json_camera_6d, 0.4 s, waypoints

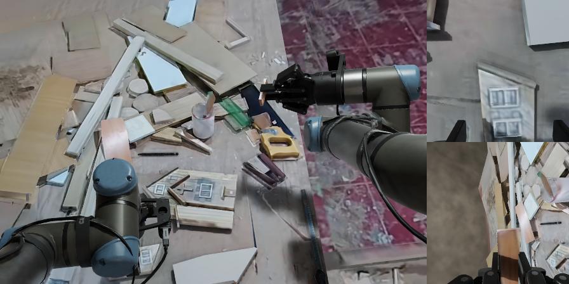R 125 -116 1035, -92 2 40, 30 68 67, 21. L -178 257 1017, 0 64 77, 14 76 -64, 87. Camera 990, 0 -64 -77
{"right": {"position": [0.125, -0.116, 1.035], "rotation": [0.255, -0.737, 0.626, 0.303, 0.676, 0.672], "gripper": 0.021}, "left": {"position": [-0.178, 0.257, 1.017], "rotation": [0.990, -0.108, 0.086, 0.138, 0.759, -0.636], "gripper": 0.087}}

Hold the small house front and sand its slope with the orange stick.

{"right": {"position": [0.125, -0.116, 1.035], "rotation": [0.256, -0.737, 0.625, 0.303, 0.675, 0.672], "gripper": 0.000}, "left": {"position": [-0.178, 0.280, 1.043], "rotation": [0.990, -0.108, 0.088, 0.139, 0.758, -0.637], "gripper": 0.088}}
